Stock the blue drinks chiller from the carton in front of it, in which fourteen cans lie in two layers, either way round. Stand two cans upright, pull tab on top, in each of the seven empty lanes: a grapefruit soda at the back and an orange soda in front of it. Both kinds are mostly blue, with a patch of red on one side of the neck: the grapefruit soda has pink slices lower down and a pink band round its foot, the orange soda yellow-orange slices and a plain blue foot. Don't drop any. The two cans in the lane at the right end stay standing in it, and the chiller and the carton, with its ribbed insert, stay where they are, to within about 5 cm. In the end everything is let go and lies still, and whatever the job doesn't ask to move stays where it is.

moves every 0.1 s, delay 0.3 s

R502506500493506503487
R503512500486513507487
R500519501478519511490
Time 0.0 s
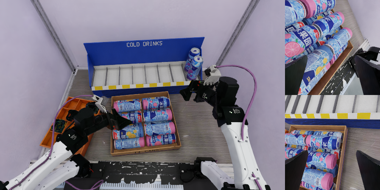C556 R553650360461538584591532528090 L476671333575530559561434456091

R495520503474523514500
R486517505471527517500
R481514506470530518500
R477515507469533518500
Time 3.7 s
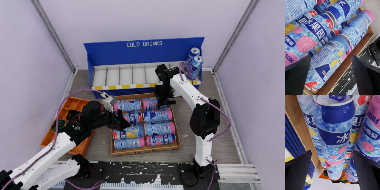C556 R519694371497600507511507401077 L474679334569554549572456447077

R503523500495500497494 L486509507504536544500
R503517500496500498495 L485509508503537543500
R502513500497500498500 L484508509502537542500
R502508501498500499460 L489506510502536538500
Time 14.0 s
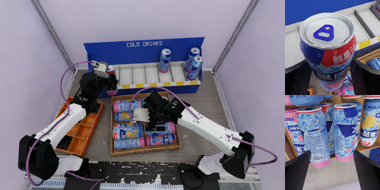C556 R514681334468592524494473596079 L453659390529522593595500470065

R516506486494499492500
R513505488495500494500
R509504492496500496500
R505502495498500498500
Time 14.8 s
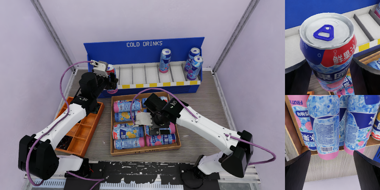C556 R520683329479596516491481598079 L453657391529519594595500470065

hold
R498508500498500498500 L502490513506499499490
R497514500497499496500 L505480525512499497490
R493526500494499492500 L509479543515498496490
R490535501492498489500 L511478555516497496490
R491539501491498487500 L517483569515497496490
R494537501491499488500 L520489578513498496490
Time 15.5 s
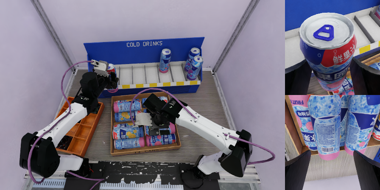C556 R520685329481597515490483598079 L454658394529517594595500470065

R496530502493500491500 L521491579512499496490
R497525502494500493500 L520492575511499497490
R499519502496500494491 L517491560510499497490
R501517502496501495491 L514488551510499497490
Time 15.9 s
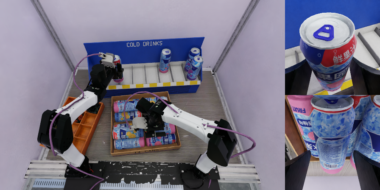C556 R518697328495600503486496599079 L460659415528509596596500472065

R501511502498501496494 L508503531508499498490
R501507502 L503519516505500498490
R500504502499501499460 L500527504502500499490
R500502502499501499460 L499530499500500500490
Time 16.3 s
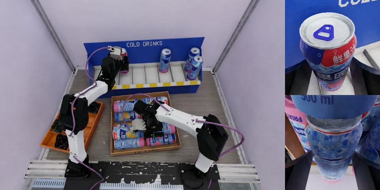C556 R519704328502600498486502599071 L467664436527503596596500473065

R500502500498501500460 L499541496494500502490
R500503500498500500460 L499549494489500503490
R499486503503502504460 L498562492484500505516
R497469507509502509490 L497577489479500506516
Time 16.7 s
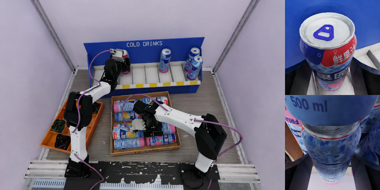C556 R518704328503600499486501599065 L467671438527501596596500473065

R500458514515509514490 L495565485482500505515
R503447522520516518490 L494555481483500505500
R511438533526525523490 L492555467482501507500
R519437542528531525490 L490547455481501508500
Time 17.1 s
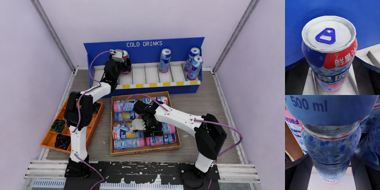C556 R518703329502600500486500599065 L467670438527500596596500473078

R525437553532536527490 L494544443478506514500
R526435561534538529490 L500542437475510519500
R524434569537539531490 L503542439471513524500
R521432575539540533490 L507551439466516528500
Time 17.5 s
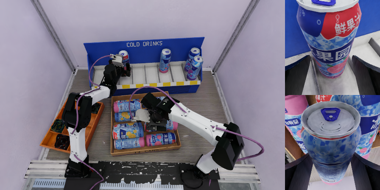C556 R521690335485597519508483598065 L465677431527506596596502473079

R523433580541541535490 L509559436461518531500
R525432583542541536490 L507562432459519533500
R529434586543541536490 L506557430459520534500
R532433588545541536490 L505551427460521534500
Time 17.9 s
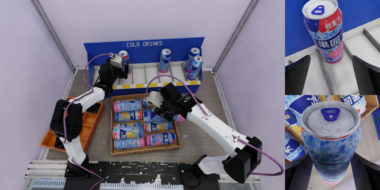C556 R531679350478585548547467582065 L464669420532515594593515466079

R534428587547540537490 L503552422458523536500
R537422586550540538490 L501556416456524537500
R539425581549537535490 L498560410453525538500
R540430576547535533490 L495562405451526539500
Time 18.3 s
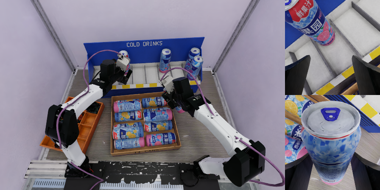C556 R544676370487565575584467543065 L468669408537543582579532448079

R537435562541529526490 L492562403450526540500
R533435551537524520490 L489565402449527542500
R521433536533517515490 L490566405451526542500
R512432526530511511490 L489560409453525541500
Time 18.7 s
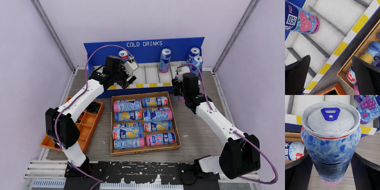C556 R554674386501547588597478510065 L472669396538564567559539429079

R507431520528507509490 L490551422460521535500
R505433517527506508490 L490543434466517530500
R504434516526505507490 L482538444471510524500
R504435516526505506490 L476534452474506520500
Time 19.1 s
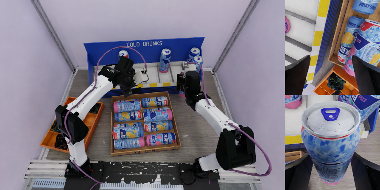C556 R560674393510540591599486495065 L479676381528587539526533409079

R504437515525505506490 L473531457477503518500
R503440514523504505490 L474529460478502516500
R502445511521502505490 L476529462479501515500
R500451510518501504490 L477529463479501515500
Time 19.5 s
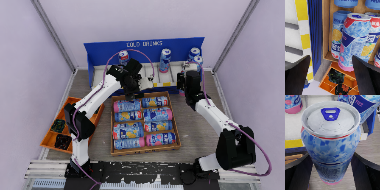C556 R561672394512537592599487492065 L481678376524592532516528405079

R499459509515500503490 L478527465480501514500
R498470509511500503490 L479521467483501512500
R498483507507499502490 L481512470486500510500
R498494504504499501490 L484506474489500508500
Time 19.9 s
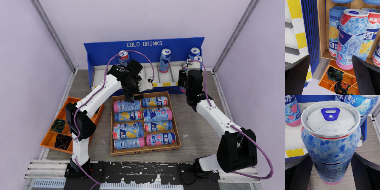C556 R562664395514527595599490488065 L479681375520594527514525404079

R498501502 L486504477491500507500
R498504501 L488503481492500505500
R498507500 L490502486494500504500
R498508500 L493500491497500502500
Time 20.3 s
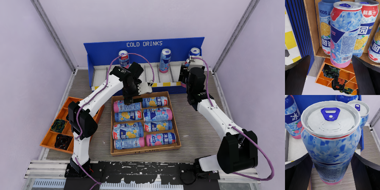C556 R562657397514518597599493487065 L477684371515597520513518402079

R498508499 L496499496
R498508499 L498498499
R498508499 L500495501
R498508499 L501494502
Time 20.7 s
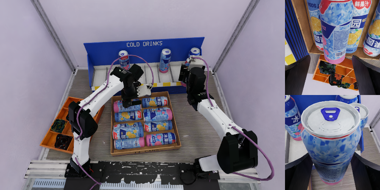C556 R562656398514517597599494487065 L474686367510599514511512401079

R499508499 L501494502
R499508499 L501495502
R499508499 L501497502
R499507499 L501499502
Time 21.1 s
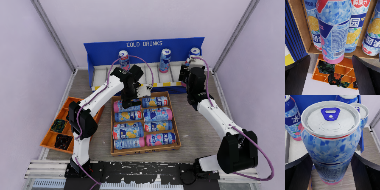C556 R562656398514517597599494487065 L474686366510599513511512401079

R499506500 L501500502
R500503500 L501501502
R500502500 L501501502
R500502500 L501501502
